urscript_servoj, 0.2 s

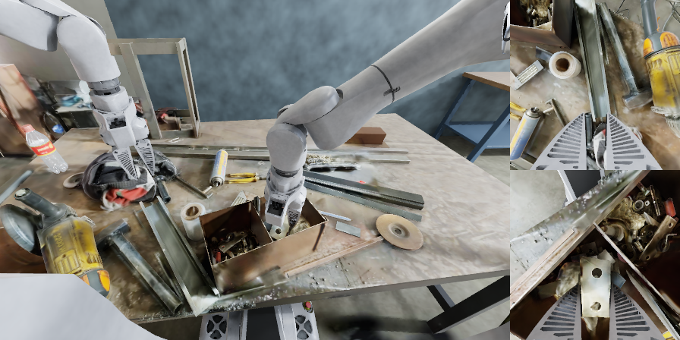R joints 27 -25 -130 -125 6 -25 55, 162 -59 111, 16 -6 -98, 35 93 0, 49. L joints -53 55 153 -93 -5 -36 -61, 241 350 234, 5 3 -100, -50 87 0, 34. Base. Camera -222 24 620, 78 0 -63, 0 -100 1
servoj([0.4793, -0.4380, -2.2756, -2.1861, 0.0965, -0.4401, 0.9602]) # right
rq_move(151) # right
servoj([-0.9168, 0.9605, 2.6669, -1.6311, -0.0790, -0.6318, -1.0675]) # left
rq_move(183) # left
set_base([0.000, 0.000, 0.0000])

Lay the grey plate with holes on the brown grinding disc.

servoj([0.5558, -0.4861, -2.2449, -2.2086, 0.1343, -0.3845, 1.0125]) # right
rq_move(178) # right
rq_move(180) # left
set_base([0.000, 0.000, 0.0002])
